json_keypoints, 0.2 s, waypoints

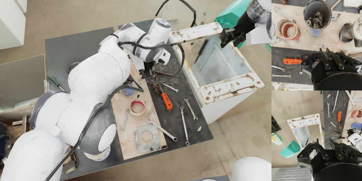R 541 -423 335, 17 -1 -99, 1 100 -1, 49. L 613 -91 59, -6 21 -98, 97 25 0, 24. Camera 117 8 843, 46 -6 -89, -12 -99 0
{"right": {"points": [520.2, -422.2, 453.1, 540.5, -457.4, 335.1, 540.9, -388.8, 334.7]}, "left": {"points": [619.3, -116.0, 176.2, 634.0, -85.7, 59.0, 591.3, -96.5, 59.1]}}

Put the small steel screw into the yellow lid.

{"right": {"points": [519.2, -422.4, 452.8, 540.7, -457.3, 334.9, 540.5, -388.7, 334.6]}, "left": {"points": [617.4, -114.4, 176.4, 631.7, -84.2, 59.1, 589.1, -94.8, 59.4]}}
